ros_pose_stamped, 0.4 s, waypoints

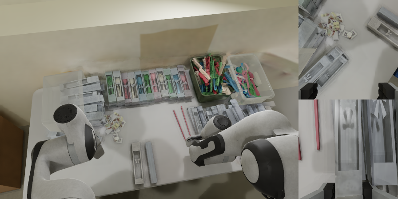R 376 -258 37, 0 0 -100, 19 -98 0, 32. L 317 269 213, 1 0 -100, -71 -70 0, 77. Camera 71 30 1062, 47 -1 -88, 3 -100 2
right_pose: {position: {x: 0.3765, y: -0.2576, z: 0.0368}, orientation: {x: 0.995, y: 0.095, z: 0.002, w: 0.001}}
right_gripper: {position: 0.0321}
left_pose: {position: {x: 0.3167, y: 0.2690, z: 0.2130}, orientation: {x: 0.923, y: -0.385, z: 0.003, w: 0.001}}
left_gripper: {position: 0.0774}

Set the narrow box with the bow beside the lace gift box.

right_pose: {position: {x: 0.3762, y: -0.2571, z: 0.0378}, orientation: {x: 0.996, y: 0.087, z: 0.000, w: 0.000}}
right_gripper: {position: 0.0274}
left_pose: {position: {x: 0.3170, y: 0.2684, z: 0.2132}, orientation: {x: 0.923, y: -0.385, z: 0.003, w: 0.000}}
left_gripper: {position: 0.0780}
